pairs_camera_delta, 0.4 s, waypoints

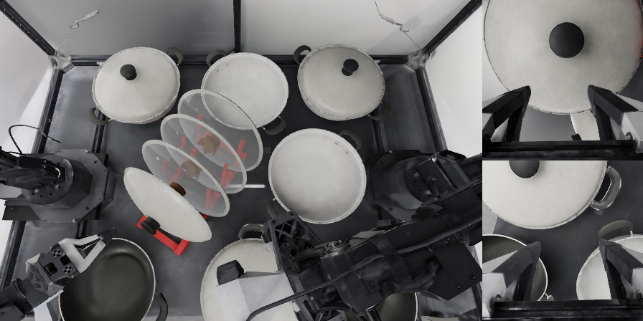R 73 177 415, -10 36 93, -39 -87 29, 56. L -256 146 473, 69 -45 57, -47 32 82, 56. Camera 691, 0 -28 -96

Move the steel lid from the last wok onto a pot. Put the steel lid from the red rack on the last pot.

R: position x=-31 y=+86 z=+10 rotation rx=-0.2 ry=-6.8 rz=-5.4 grip=+1 | L: position x=+29 y=+18 z=+20 rotation rx=+3.5 ry=+2.8 rz=+7.2 grip=+1
